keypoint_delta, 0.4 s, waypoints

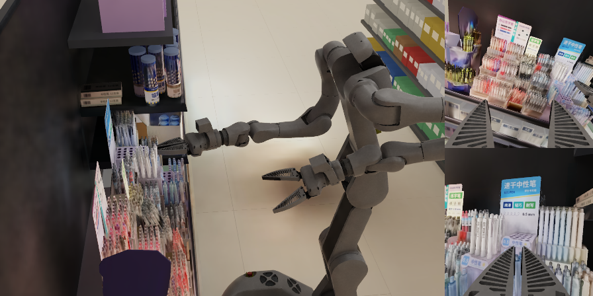R -234 1113 1615, -92 -5 -40, -40 -4 92, 13. L 154 1083 1324, -94 32 -12, -21 -28 94, 119. Camera 1385, 0 56 83, 100 0 0

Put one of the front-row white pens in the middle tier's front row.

R528431442501522497498526505
